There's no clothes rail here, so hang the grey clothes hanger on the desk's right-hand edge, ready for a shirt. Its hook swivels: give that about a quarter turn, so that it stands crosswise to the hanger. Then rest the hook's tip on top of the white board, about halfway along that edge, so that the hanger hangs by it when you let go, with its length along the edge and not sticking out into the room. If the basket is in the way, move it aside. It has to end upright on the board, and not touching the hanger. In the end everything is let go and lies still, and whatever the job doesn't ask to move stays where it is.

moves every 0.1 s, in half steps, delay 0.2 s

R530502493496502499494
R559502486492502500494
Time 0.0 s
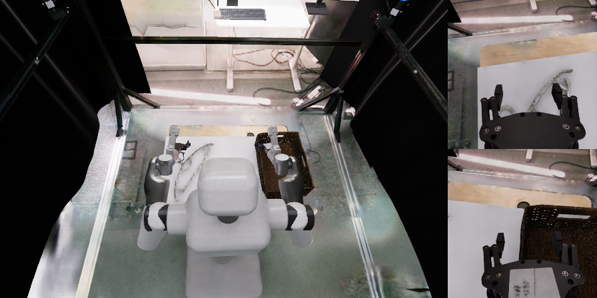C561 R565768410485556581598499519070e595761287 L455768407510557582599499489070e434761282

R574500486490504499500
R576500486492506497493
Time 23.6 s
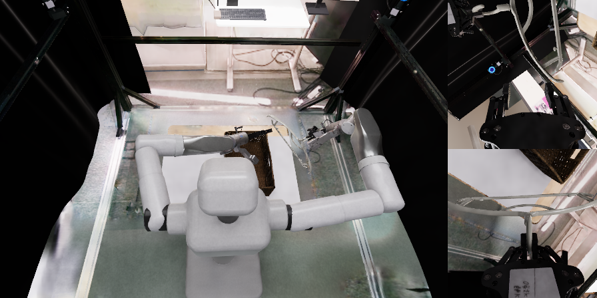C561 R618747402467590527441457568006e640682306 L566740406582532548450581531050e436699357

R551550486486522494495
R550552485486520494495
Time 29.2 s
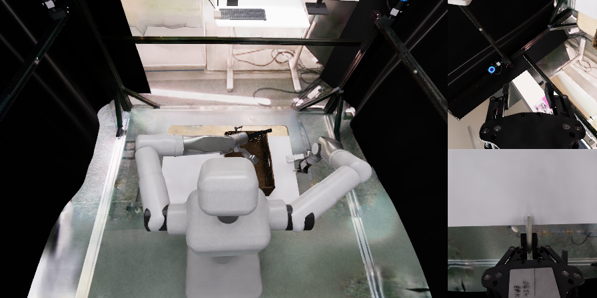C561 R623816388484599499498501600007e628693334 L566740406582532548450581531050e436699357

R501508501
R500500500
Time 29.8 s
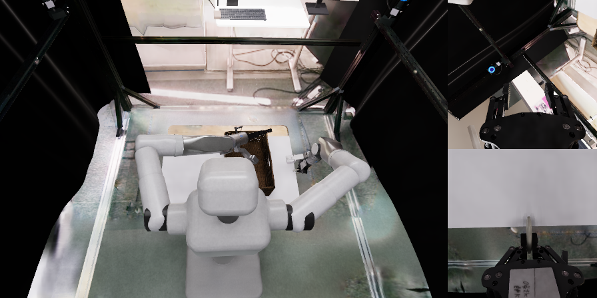C561 R623816389484599499498500600007e628694335 L566740406582532548450581531050e436699357

R501502499500500500527
R501502499500500500527
R501500499500500500521
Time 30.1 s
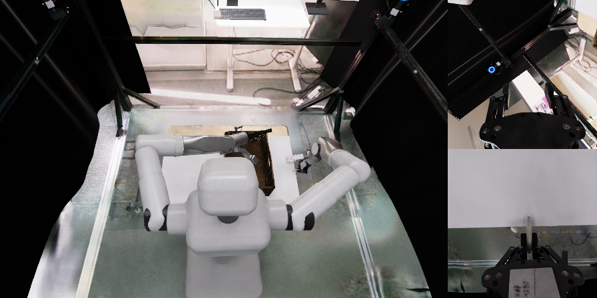C561 R623816389484599499498500600008e628694335 L566740406582532548450581531050e436699357

R501500501500500500505
hold
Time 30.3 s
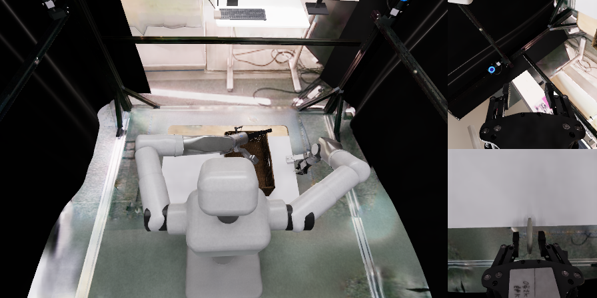C561 R623817389484599499498500600030e628694335 L566740406582532548450581531050e436699357

hold
hold
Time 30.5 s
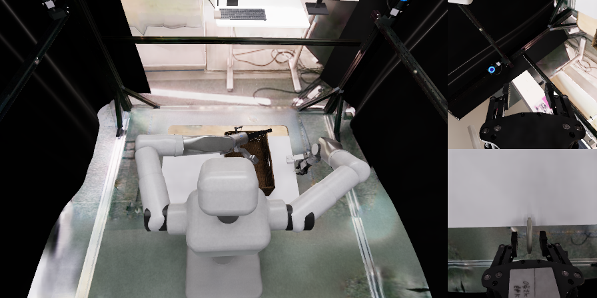C561 R624817389484599499498500600032e628694335 L566740406582532548450581531050e436699357

R503470500
R508440500
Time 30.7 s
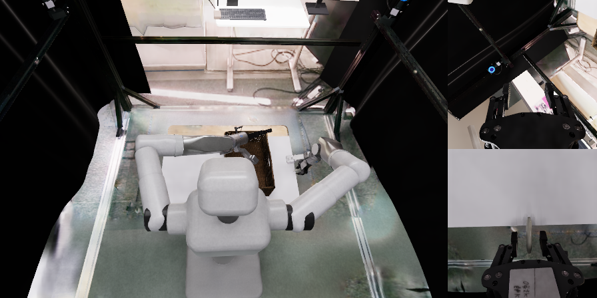C561 R624817389484599499498500600032e628694335 L566740406582532548450581531050e436699357

R504418504503502500510
R491412503503502500510
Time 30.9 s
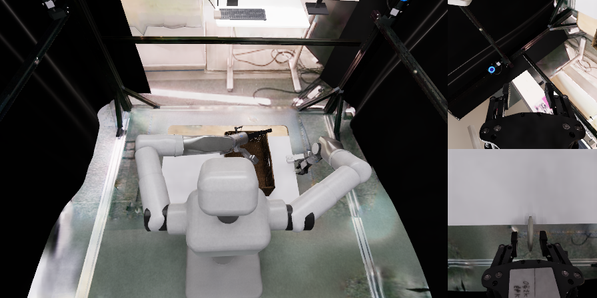C561 R624813388484599498497501600032e629692333 L566740406582532548450581531050e436699357

R475404503501500501521
R467400504501500501516
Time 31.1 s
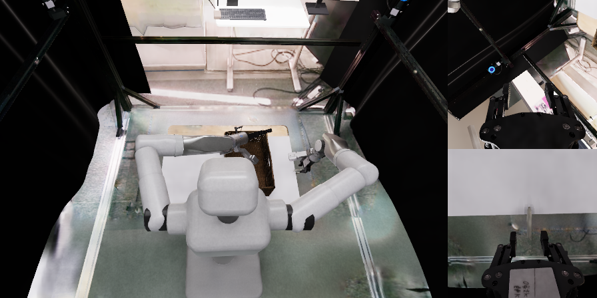C561 R624805388484599499498501600038e631688329 L566740406582532548450581531050e436699357

R479436507501500501510
R491476506e507500484
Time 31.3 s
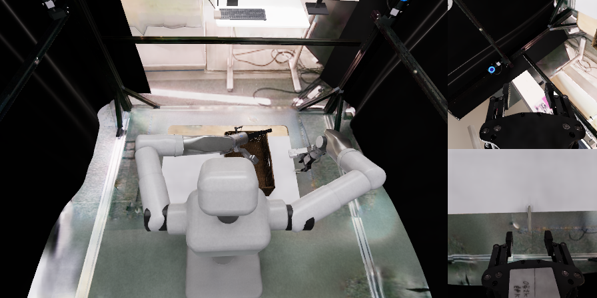C561 R621796388484599498498501600050e633684325 L566740406582532548450581531050e436699357

Re506508492
hold
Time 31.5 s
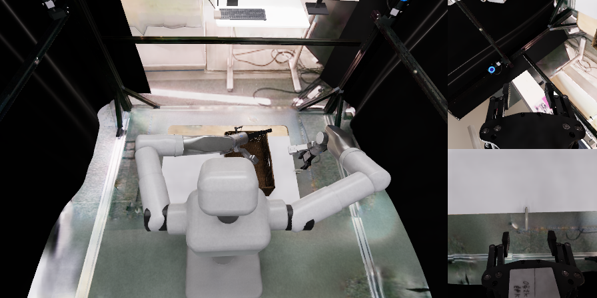C561 R620791389484599499497501600056e634682323 L566740406582532548450581531050e436699357

hold
hold
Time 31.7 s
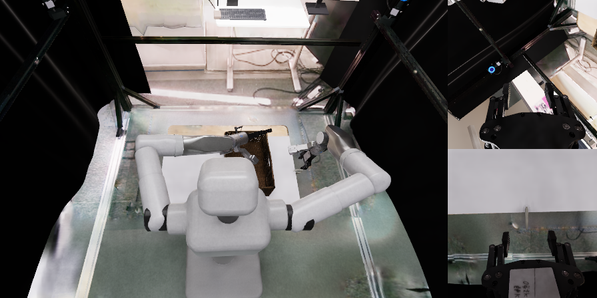C561 R620790389483599499498501600056e634683322 L566740406582532548450581531050e436699357

hold
hold
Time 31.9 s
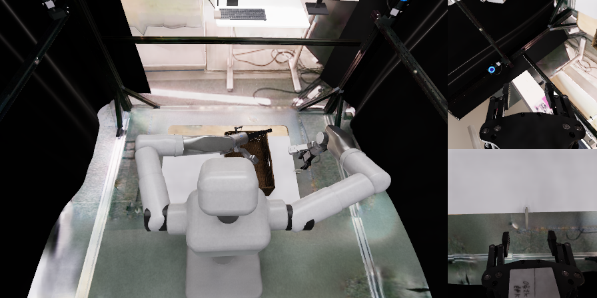C561 R620791389483599499498501600056e634683322 L566740406582532548450581531050e436699357

hold
hold
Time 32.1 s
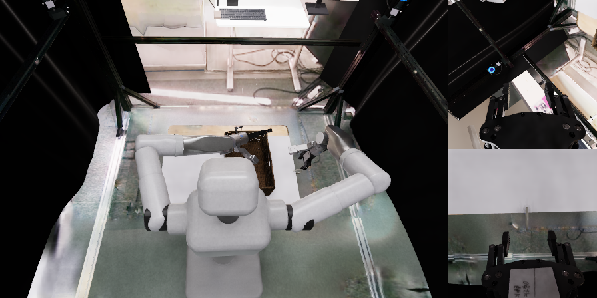C561 R620791389483599499498501600056e634683322 L566740406582532548450581531050e436699357

hold
hold
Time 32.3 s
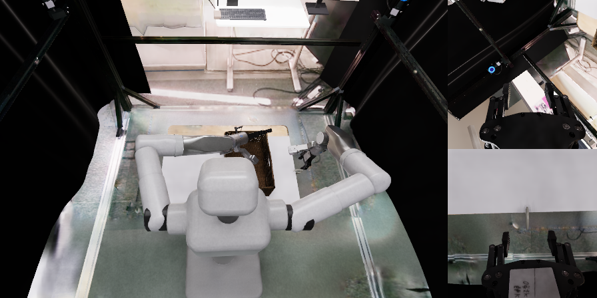C561 R620791389483599499498501600056e634683322 L566740406582532548450581531050e436699357

hold
hold
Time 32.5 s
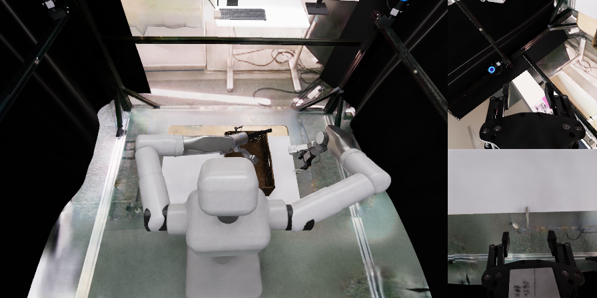C561 R620791389483599499498501600056e634683322 L566740406582532548450581531050e436699357

hold
hold
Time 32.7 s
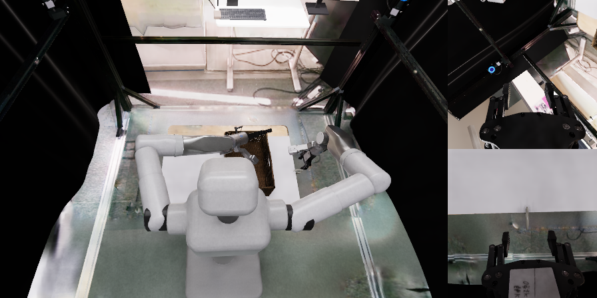C561 R620791389483599499498501600056e634683322 L566740406582532548450581531050e436699357

hold
hold
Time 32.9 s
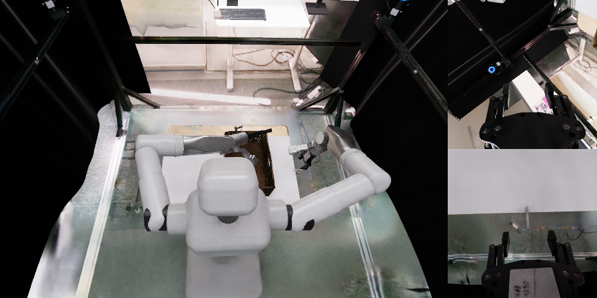C561 R620791389483599499498501600056e634683322 L566740406582532548450581531050e436699357

done
